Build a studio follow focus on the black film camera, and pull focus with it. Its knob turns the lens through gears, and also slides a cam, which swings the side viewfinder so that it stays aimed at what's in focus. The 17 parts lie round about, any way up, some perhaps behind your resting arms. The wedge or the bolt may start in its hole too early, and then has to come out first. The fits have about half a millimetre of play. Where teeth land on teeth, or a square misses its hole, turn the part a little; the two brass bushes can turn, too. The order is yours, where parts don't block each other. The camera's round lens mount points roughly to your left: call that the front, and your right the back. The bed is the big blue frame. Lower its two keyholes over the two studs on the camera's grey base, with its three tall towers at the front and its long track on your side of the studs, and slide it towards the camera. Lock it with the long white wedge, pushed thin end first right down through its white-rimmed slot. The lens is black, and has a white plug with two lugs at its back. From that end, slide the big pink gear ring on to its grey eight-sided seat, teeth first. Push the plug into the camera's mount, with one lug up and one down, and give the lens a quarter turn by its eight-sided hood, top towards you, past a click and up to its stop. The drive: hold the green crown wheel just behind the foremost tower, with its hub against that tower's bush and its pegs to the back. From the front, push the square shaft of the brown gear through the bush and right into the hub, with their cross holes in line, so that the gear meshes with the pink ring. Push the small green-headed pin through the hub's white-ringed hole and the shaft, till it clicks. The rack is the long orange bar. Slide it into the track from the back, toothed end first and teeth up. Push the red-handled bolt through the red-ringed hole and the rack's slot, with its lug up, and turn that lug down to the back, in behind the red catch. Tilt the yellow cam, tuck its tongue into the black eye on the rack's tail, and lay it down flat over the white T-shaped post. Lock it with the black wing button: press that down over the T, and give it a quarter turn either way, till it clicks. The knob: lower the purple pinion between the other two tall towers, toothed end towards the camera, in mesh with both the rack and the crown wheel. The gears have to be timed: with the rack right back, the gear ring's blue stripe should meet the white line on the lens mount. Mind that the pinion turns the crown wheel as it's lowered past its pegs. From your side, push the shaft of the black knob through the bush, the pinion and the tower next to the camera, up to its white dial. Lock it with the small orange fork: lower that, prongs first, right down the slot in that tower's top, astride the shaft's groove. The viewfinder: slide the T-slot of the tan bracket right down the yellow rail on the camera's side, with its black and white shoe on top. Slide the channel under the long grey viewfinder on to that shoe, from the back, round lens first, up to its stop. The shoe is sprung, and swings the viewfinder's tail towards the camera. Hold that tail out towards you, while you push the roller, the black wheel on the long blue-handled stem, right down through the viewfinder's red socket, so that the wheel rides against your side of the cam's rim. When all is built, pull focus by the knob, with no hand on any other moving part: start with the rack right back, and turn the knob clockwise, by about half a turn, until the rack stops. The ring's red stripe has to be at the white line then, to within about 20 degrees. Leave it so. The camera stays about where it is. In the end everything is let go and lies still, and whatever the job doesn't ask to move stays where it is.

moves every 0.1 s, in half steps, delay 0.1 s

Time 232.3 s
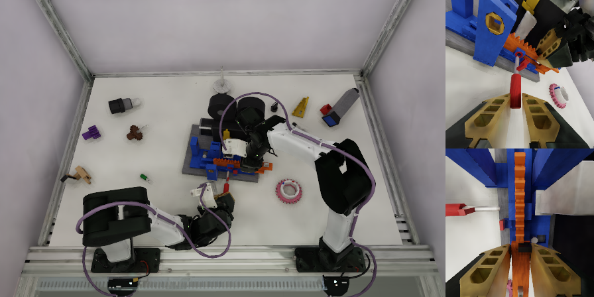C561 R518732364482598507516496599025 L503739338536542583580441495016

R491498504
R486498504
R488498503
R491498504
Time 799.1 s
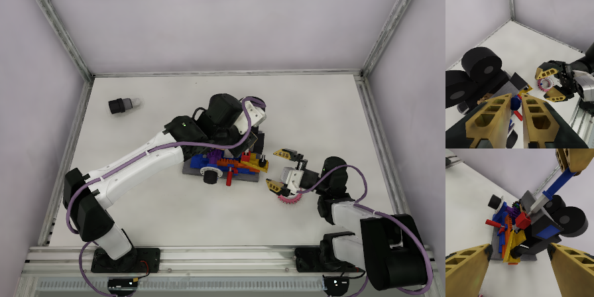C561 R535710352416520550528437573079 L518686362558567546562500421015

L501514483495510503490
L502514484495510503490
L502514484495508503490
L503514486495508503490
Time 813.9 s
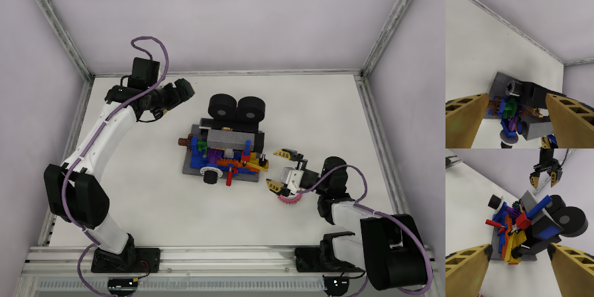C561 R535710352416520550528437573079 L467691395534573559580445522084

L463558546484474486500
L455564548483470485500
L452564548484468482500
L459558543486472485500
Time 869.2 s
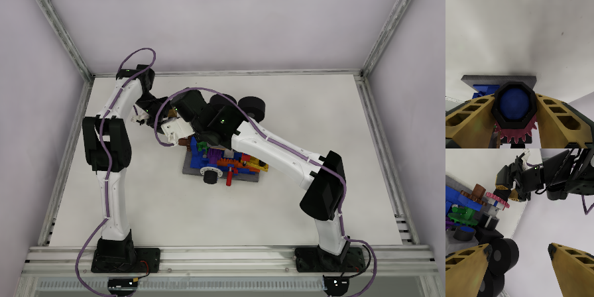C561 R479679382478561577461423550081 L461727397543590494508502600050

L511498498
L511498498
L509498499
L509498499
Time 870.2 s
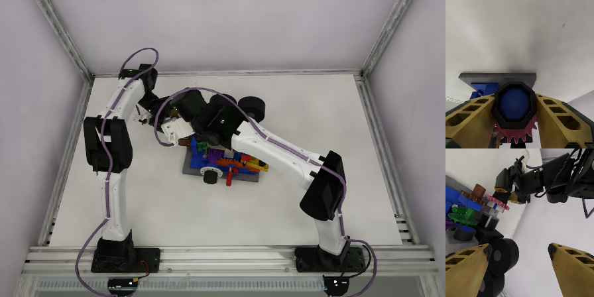C561 R479679382478561577461423550081 L464726397543590495509501600050

L487504499
L486504500
L489504498
L490504499
L492504498
L492504498
L493504497
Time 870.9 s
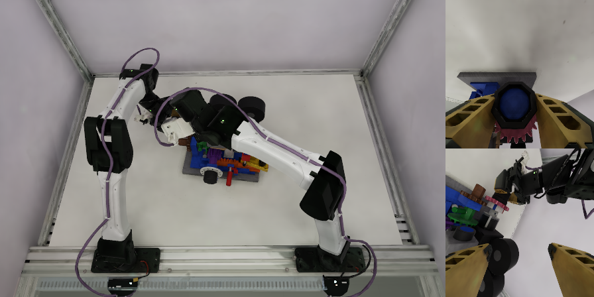C561 R479679382478560577461423550081 L464726397544590495509501600050

L494504499
L496504498
L499504498
hold
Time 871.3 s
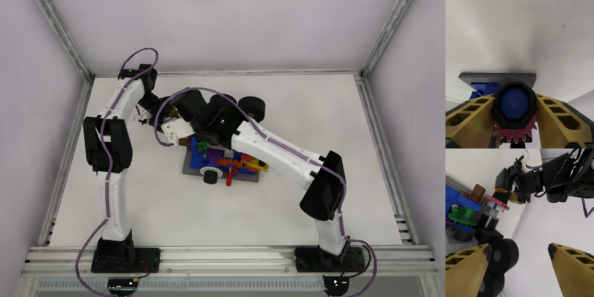C561 R479679382478560577461423550081 L463726397544590495508501600050

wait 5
L504502499
L509502499498500501490
L514502500
L520502501
L520502501
L523502502
L526502500
L529502500
L526502500
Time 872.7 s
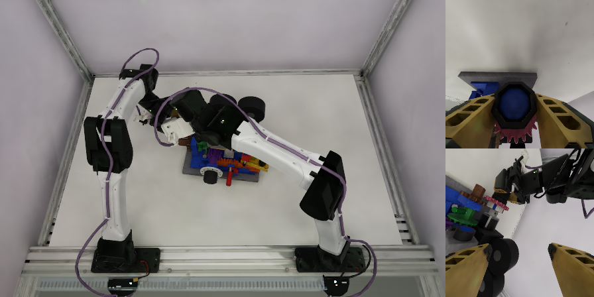C561 R479679382478560577461423550082 L464726397543590495508502600050

L526502500
L522502500
L520502501
L518502502
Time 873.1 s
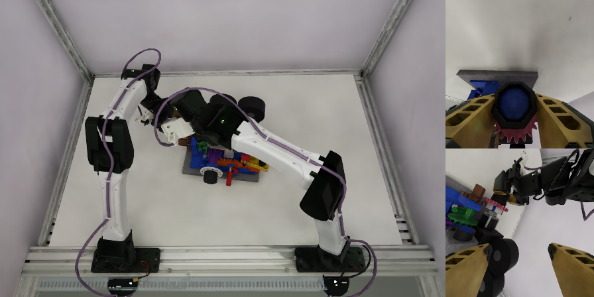C561 R479679382478560577461423550082 L465726396543590494507503600050

L518502502
L517502501
L516502502
L509502503
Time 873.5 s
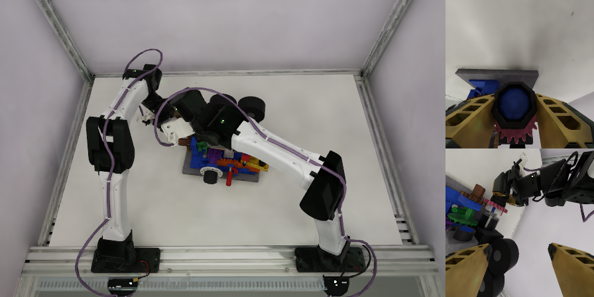C561 R479679382478560577461423550082 L467726396543590494508503600050

L502502503
L498500504
L498500504
L498500504
L498502504
L498502504
L498500504
L498500504
L498500504
L498500504
L499500503
L502500503
L508500502500502500490
L514500500
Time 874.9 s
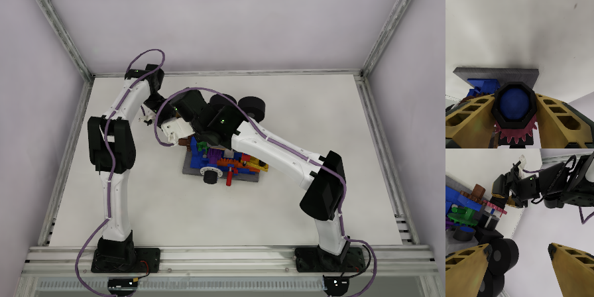C561 R479679382478560577461423550082 L468726396543590494508503600050

L514500500501502497490
L516498499
L518496498501502494490
L517496496501502494490
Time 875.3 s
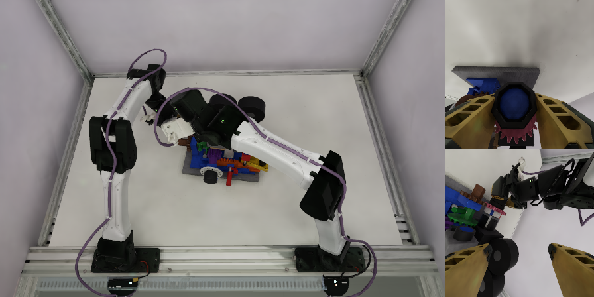C561 R479679382478560577461423550082 L469726396543590493509503600050

L517496496501502494490
L517496496501502494490
L515496497501502494490
L515496497501502494490
L515496497501502494490
L515496497501502494490
L515496497501502494490
L515496497501502494490
L515496497501502494490
L514498496
L514498496
L513498494
L513498494
L513498494
L515496509508502495490
L517494522519502492490
L518492536528502491490
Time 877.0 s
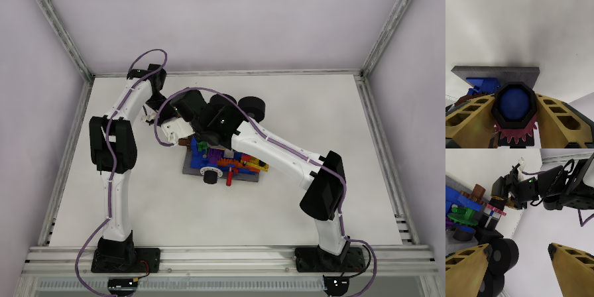C561 R479679382478560577461423550082 L469726396543590494509502600050

L521490551537502490490
L520486549547502488490
L520484549558502486490
L520480549567504485490
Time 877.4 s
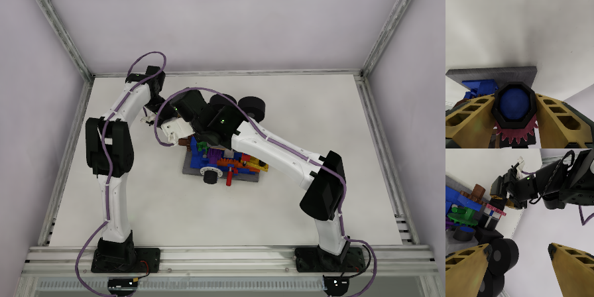C561 R479679382478560577461423550082 L469726396545589503509492599050

L520476549570504486490
L521472546570504486490
L519468545571504488490
L518464543571504488490
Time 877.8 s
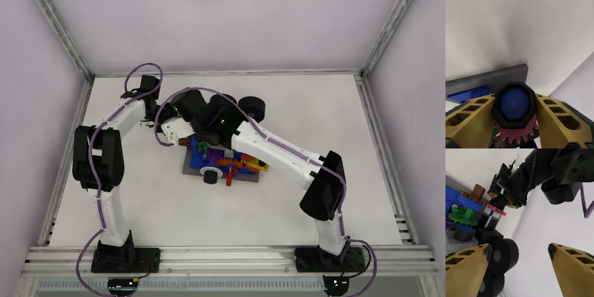C561 R479679382478560577461423550082 L469727397549584525508467594050

L519462540571504488490
L518458538572504489490
L517456534571502488490
L518458531573504484490
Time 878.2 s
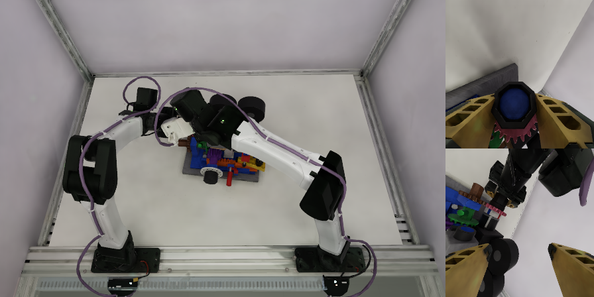C561 R479679382478560577461423550082 L469726398551574544507445583050

L523454535581506485490
L523454535582506490490
L521456529576508496490
L521464525561508498490
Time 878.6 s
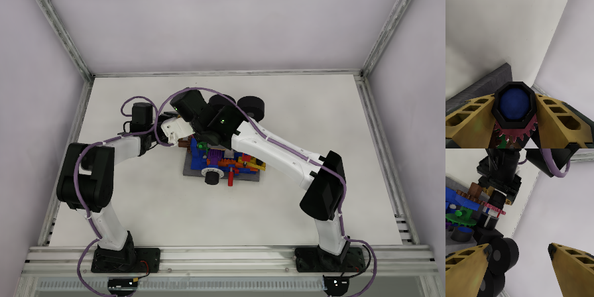C561 R479679382478560577461423550082 L469726397554558561501427569050

L520470523546508501490
L519476519533506503490
L519482514524506504490
L518488512522506505490
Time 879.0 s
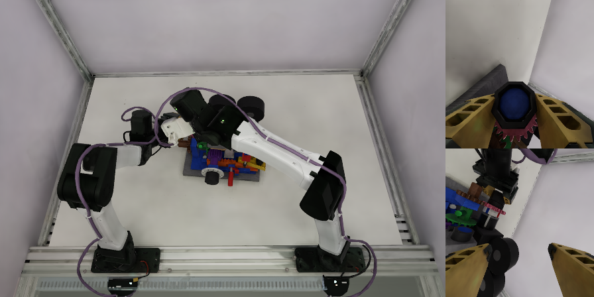C561 R479679382478560577461423550082 L469726398555549567500419559050

L517494508519506504490
L517494508518506505490
L517496508515506505490
L517496508513506506490
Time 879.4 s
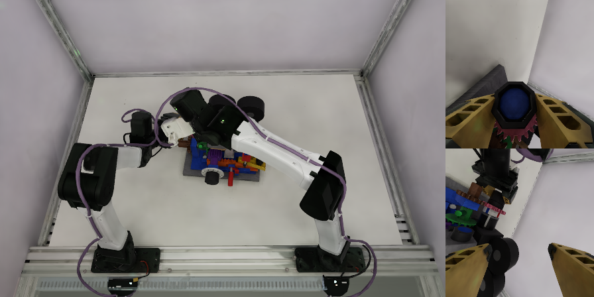C561 R479679382478560577461423550082 L469726398555547569499418557050

L517496508513506506490
L517496508513506506490
L517496508513506506490
L517494508513506506490
L517494508513506506490
L517496508513506506490
L517496508513508506490
L517496508513506506490
L517496508513506506490
L517496508513506506490
L517496508513506506490
L517496508513506506490
L517496508513506506490
L509498503507504503490
L500502500500500500490
L500502500500500500514
L500502500500500500514
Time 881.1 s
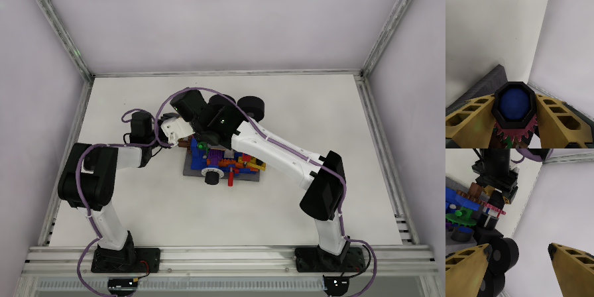C561 R479679382478560577461423550082 L469726398555547569499418557050

L500502500500500500513
L498504501
L498502501
hold
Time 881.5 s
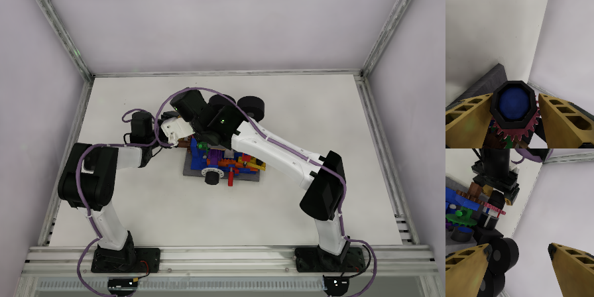C561 R479679382478560577461423550082 L469726398556547568499418557063

L493504490497502502500
L491504479494504502500
L479502464489502502500
L466498451485502503500
L467490464482502502506
L470498479476502504505
L475504495474502505507
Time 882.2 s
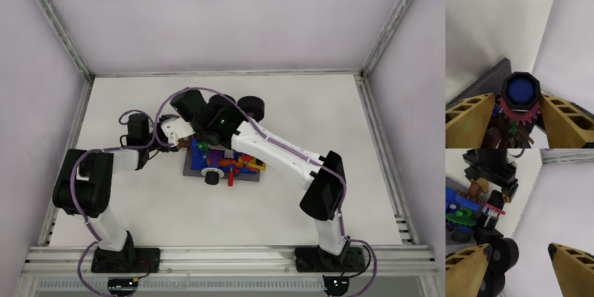C561 R479679382478560577461423550082 L468725392558550564500421561067

L475504502473502506500
L474502505473502506506
L474500507473502506500
L473496510473500506500
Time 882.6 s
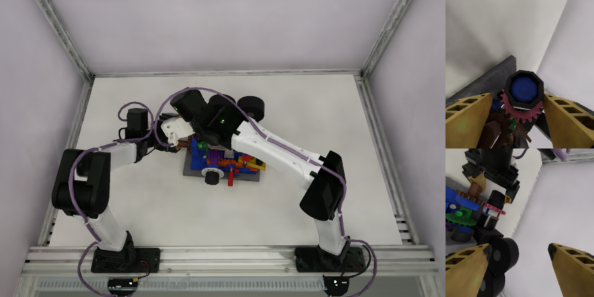C561 R479679382478560577461423550082 L468726391560558556502430571075

L472494511474500505500
L470488510473500503500
L471484507475502502500
L471482507475502502500
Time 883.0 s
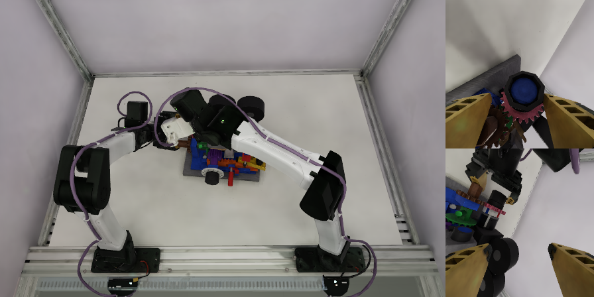C561 R479679382478560577461423550082 L468725391561565546504440580076

L471482507477504501500
L473490506475506502500
L473496506474506500500
L472500501473506499500
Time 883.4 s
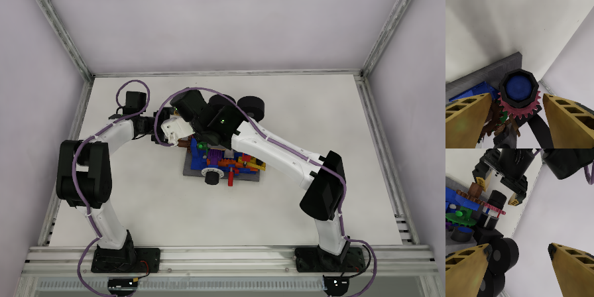C561 R479679382478560577461423550082 L468722392564569535506450586076

L471500500473506499500
L470498498472506497500
L470496498472504497500
L468494495472504494500
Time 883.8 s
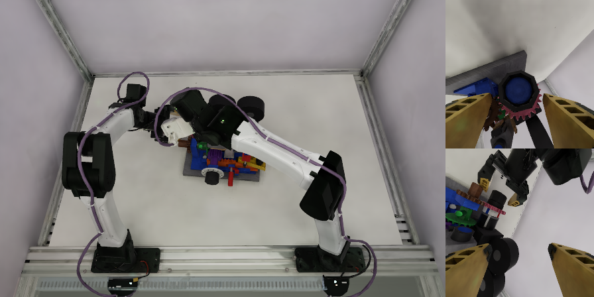C561 R479679382478560577461423550082 L468722392567570523509461592076

L468494492471504495500
L466492491471504495500
L465492490470504494500
L463492498473500496500
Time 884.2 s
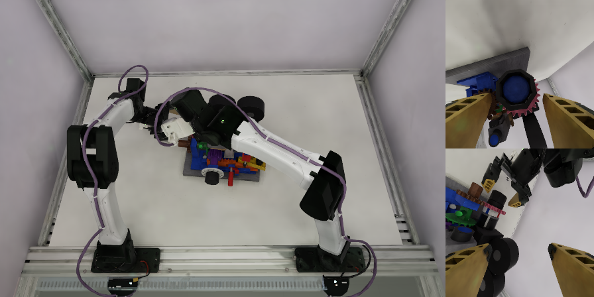C561 R479679382478560577461423550082 L468721393571569512511472595076

L462494508476498496500
L471502514485496503500
L479510516492496505500
L482512512494496506500
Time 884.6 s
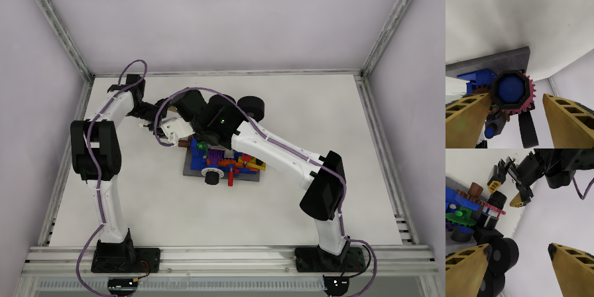C561 R479679382478560577461423550082 L468720395573568506511479597076

L484514513495494508500
L489512512495496508500
L493512512497496509500
L494514513499496510500
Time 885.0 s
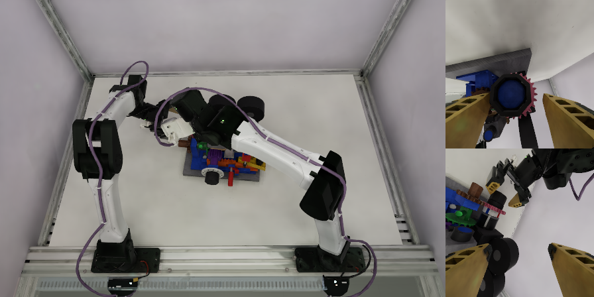C561 R479679382478560577461423550082 L469722395573568505511481598076

L488512515499496510500
L484512515499496510500
L483514514498496511500
L481512515499496510500
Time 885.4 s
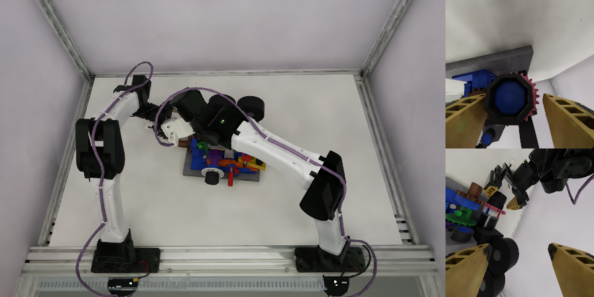C561 R479679382478560577461423550082 L471722395574568503512482598076

L480510513499494510500
L477508512499494510460
L477508512499494510460
L477508512499494510460
